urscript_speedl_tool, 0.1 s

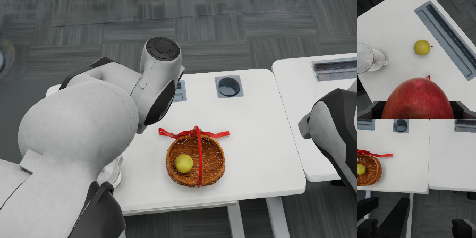R 343 645 291, 1 100 2, 99 -1 16, 78. L -68 805 430, -13 99 3, 49 3 87, 57. Camera 1056, 0 90 45, 100 0 0

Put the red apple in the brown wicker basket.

speedl(in_tool([0.000, 0.000, 0.000, 0.00, 0.00, 0.00]), a=5) # right
rq_move(0) # right
speedl(in_tool([-0.057, 0.009, -0.046, -0.01, 0.02, -0.05]), a=5) # left
rq_move(91) # left
